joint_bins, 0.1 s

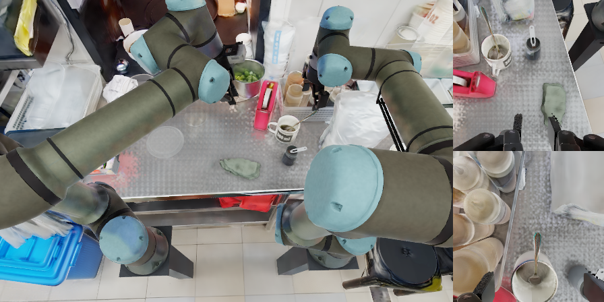R joints 79 -97 112 -108 -92 -111, 449 -275 216, 1 -5 -100, -98 -18 -1, 88. L joints 44 -97 101 -107 -106 -125, 382 0 324, -7 -33 -94, -98 21 0, 30. Camera -140 19 920, 49 1 -87, -3 -100 -2

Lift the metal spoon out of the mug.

128 128 128 128 128 128 243 128 128 128 128 128 128 86
